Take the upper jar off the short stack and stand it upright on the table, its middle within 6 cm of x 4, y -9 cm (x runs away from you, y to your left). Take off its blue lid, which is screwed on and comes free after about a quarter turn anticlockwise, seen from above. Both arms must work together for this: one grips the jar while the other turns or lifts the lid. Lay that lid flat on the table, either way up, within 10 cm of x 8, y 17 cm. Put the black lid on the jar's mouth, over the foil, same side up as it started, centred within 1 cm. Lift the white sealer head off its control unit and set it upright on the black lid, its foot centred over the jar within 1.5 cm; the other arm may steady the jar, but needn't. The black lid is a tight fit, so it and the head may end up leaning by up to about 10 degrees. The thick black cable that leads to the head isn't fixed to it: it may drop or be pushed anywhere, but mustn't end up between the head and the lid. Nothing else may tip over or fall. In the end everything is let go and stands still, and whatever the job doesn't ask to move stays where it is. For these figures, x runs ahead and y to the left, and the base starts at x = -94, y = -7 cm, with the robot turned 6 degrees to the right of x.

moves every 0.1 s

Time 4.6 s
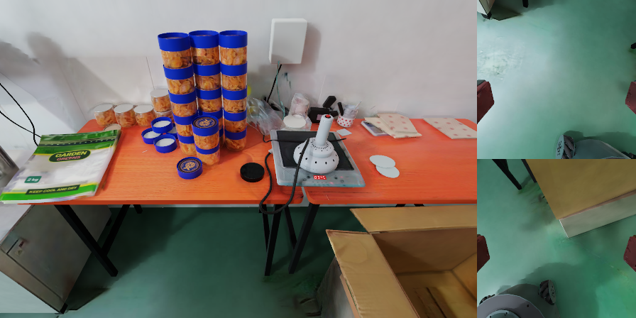C540 R607651241501584555595516473086e597575129 L395670251498583556594483528086e407599139 E500539

R492497502503496499500 L501496508501504501500
R484494503505492498500 L502491516503508502500
R475491504508488497500e512476494 L504488524504511503500
R468488506510485496500e516473494 L505485530505514503500
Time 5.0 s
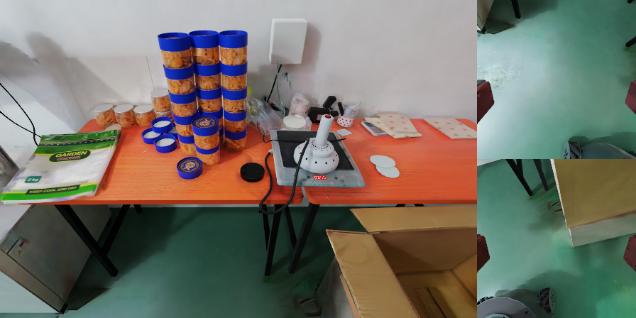C540 R601649243497579561597516484086e598570128 L395667257501581559597486518086e401602141 E500539

R461486506512482495500 L506481538507517504500
R457484508514480495500 L507479542507519505500
R453482511514479496500e516496500 L508477543507521506500
R451480514514480496500e520508503 L510476543507522506500
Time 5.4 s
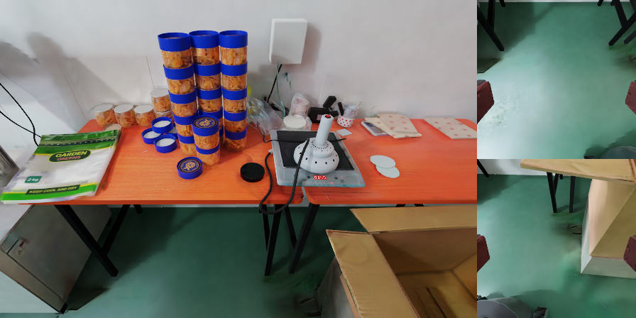C540 R580641248481565574598507519086e602567128 L399658277515574565599493486086e376611158 E500539

R449479521513482497500 L515475536505522506500
R448478527512484498500 L520474529502523506500
R449476531510488501500 L526473521500522506500
R451476534507491502500e518575539 L532473514498522507500
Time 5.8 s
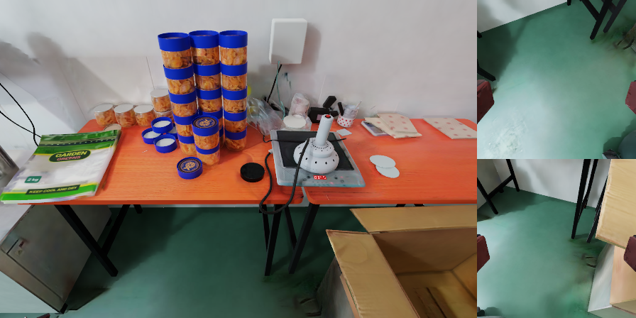C540 R558632260466553578592502539086e607586136 L408647288529575559589502454086e354614184 E500539

R453476538507492502500e511582553 L537473507496522507500
R454476539507493502500 L537472502495522507500e476494589
R453475538506494503500 L539470502495521507500e487490595
R453475539507494504500e481557572 L539470501495521508500
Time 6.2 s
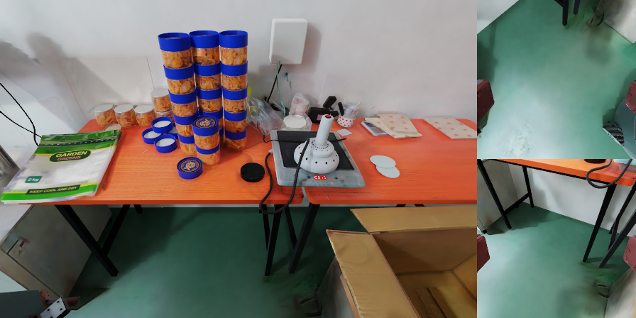C540 R537622276456544578588502548086e603616160 L425636288537583541569505428086e347611221 E500539

R453475539507493504500e484549578 L539469502495522507500
R455476539507493502500 L538470501494521507500
R454475538506494502500 L537470502495520507500
R454476538506494503500e481517575 L536471502496520507500e549488564
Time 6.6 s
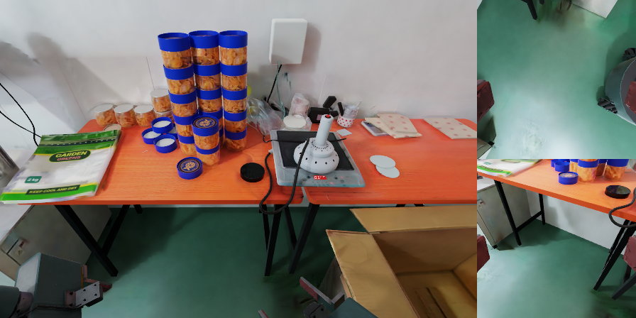C540 R517612293446535577582502557086e593630190 L442625288537590521544503410086e357603256 E500539

R458478534506494503500e493511573 L531475501497517505500e552495546
R462480531506494501500 L526481499496514504500
R472485524504496501500 L520486498497511503500
R478489517503497501500e501498539 L513489498498508503500e534503514
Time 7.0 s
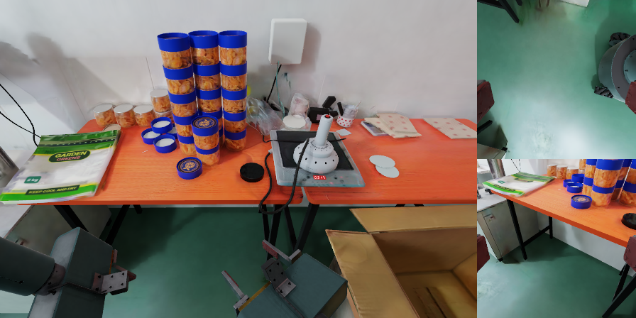C540 R503605304440529575578501562086e588632212 L451618289535593511528501404086e372599270 E500539

R489496508e508499526 L506494499499504502500e526509505
L504498498
hold
L499501499
L499501498
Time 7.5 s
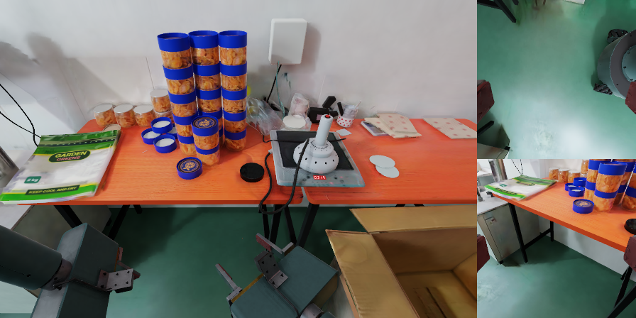C540 R500604307439527575578500563086e589632219 L453616289534594509524500403086e379602272 E500539

L498501498
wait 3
B504502498
B508505497
B512508496
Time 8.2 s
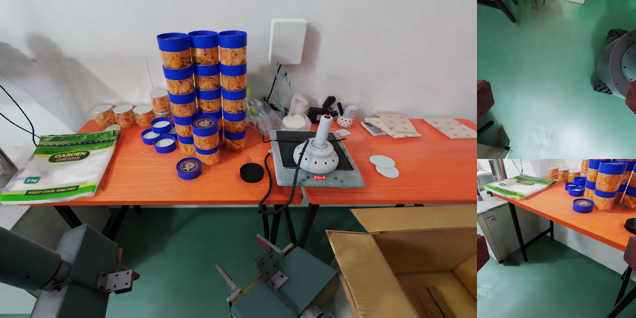C540 R500604306439528575578500563086e589632219 L453617288534594508524500403086e379602272 E500539

B515510495
B516510495
B516510495
B516510495
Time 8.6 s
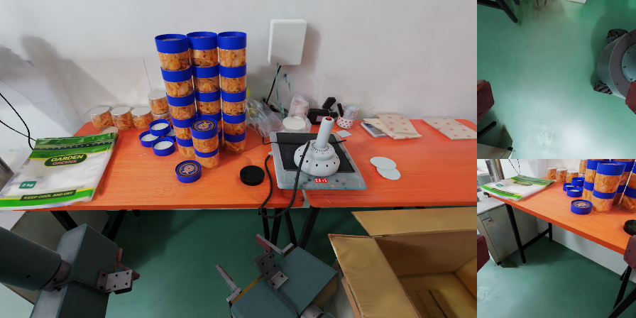C539 R502599304438528574577500564086e592626217 L455611285534594509525500403086e381596267 E500539

B516510495
B516511495
B516511495
B516511495
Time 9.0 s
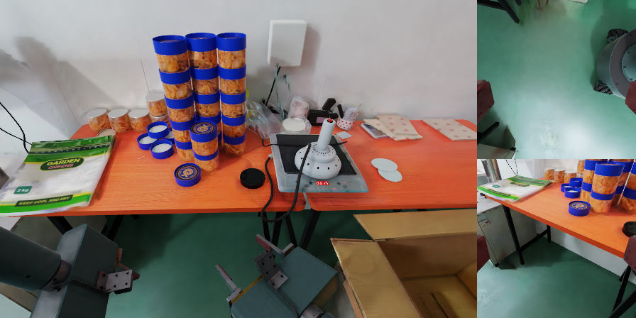C539 R501602308440528575578500563086e589629220 L453615290534594508524500403086e379600274 E500539

B516510495
B516510495
B516510495
B516511495
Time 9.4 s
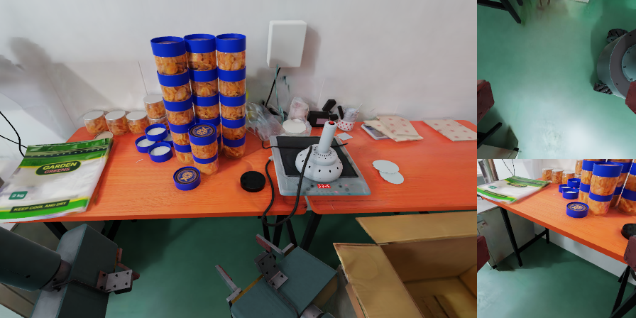C540 R501602304440528575578500563086e589630215 L453615286534594508523500403086e379600269 E500539

B516511495
B516511495
B516510495
B516510495
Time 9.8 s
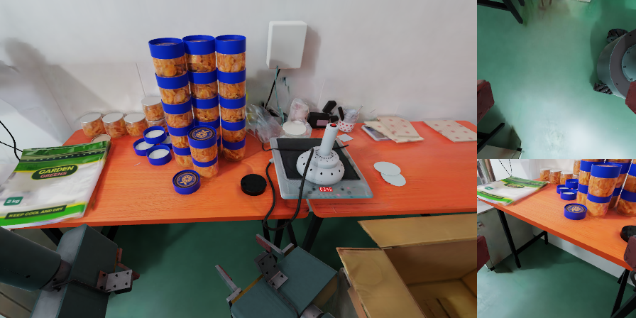C540 R499602305439528575578500563086e588630217 L452615287534594508524500403086e378600270 E500539

B516510495
B516511495
B516511495
B516511495
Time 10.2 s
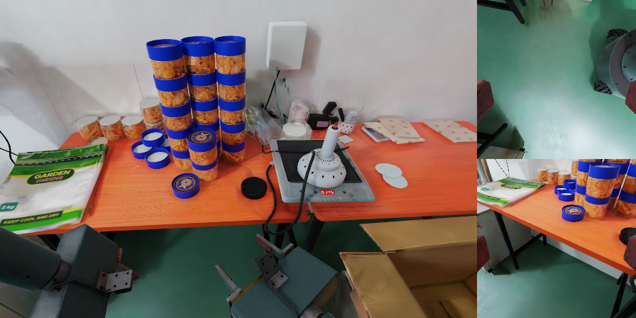C539 R498602305440528575578500562086e586630217 L450615288534594508523500403086e376600272 E500539

B516510495
B516510495
B516510495
B516511495
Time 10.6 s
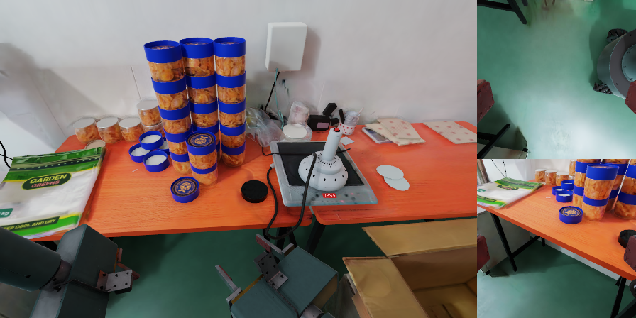C539 R499601306440528575578500563086e588628218 L452613288534594508524500403086e378599271 E500539

B516511495
B516511495
B516510495
B516510495
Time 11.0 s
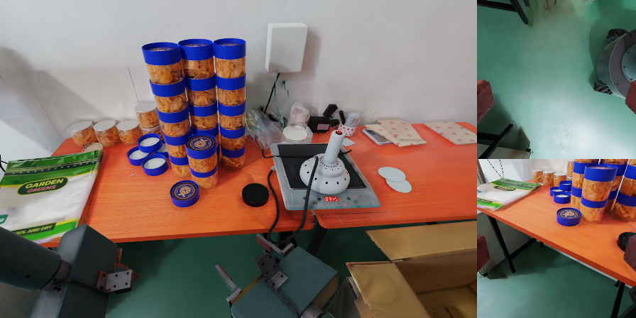C539 R499601304440528575578500562086e587629215 L452614286534594508523500403086e378599270 E500539

B516510495
B516511495
B516511496
B516511495
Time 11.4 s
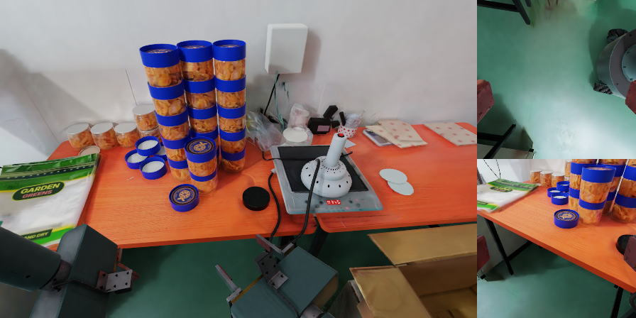C539 R498602305440528575578500562086e586630217 L450615288534594508523500403086e376600271 E500539

B516510495
B516510495
B516510495
B516511495
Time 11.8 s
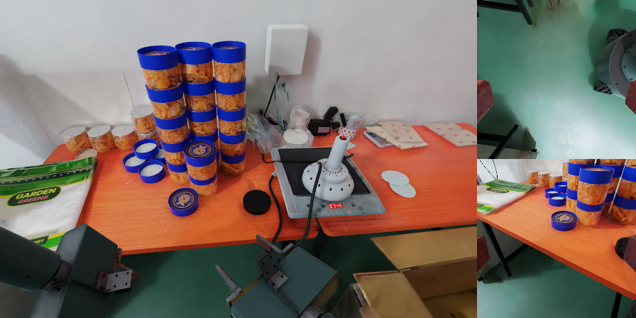C540 R499603304440528575578500563086e588631216 L452616286534594508523500403086e378601269 E500539

B516511495
B516511495
B516511495
B516510495
